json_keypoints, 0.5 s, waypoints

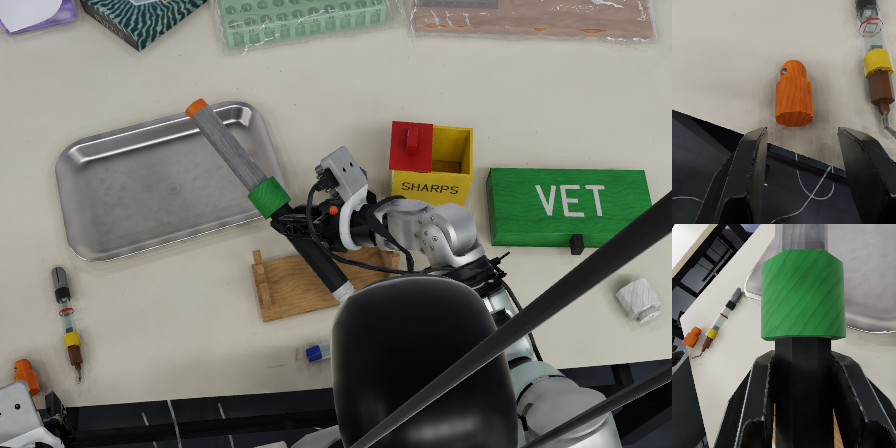R 350 90 107, 37 85 -37, 65 -52 -55, 27. L 174 412 29, 79 28 -54, 31 -95 -2, 39. Camera -104 74 908, 48 -5 -87, -11 -99 0
{"right": {"points": [306.1, -12.1, 152.0, 334.9, 102.4, 120.3, 365.4, 78.0, 94.4]}, "left": {"points": [78.8, 378.6, 94.0, 183.1, 383.6, 27.9, 164.5, 439.8, 29.3]}}

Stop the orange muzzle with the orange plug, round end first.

{"right": {"points": [306.3, -12.1, 152.1, 343.8, 95.4, 112.9, 356.8, 85.0, 101.8]}, "left": {"points": [77.0, 382.0, 96.3, 181.1, 388.5, 29.9, 161.9, 444.8, 32.0]}}
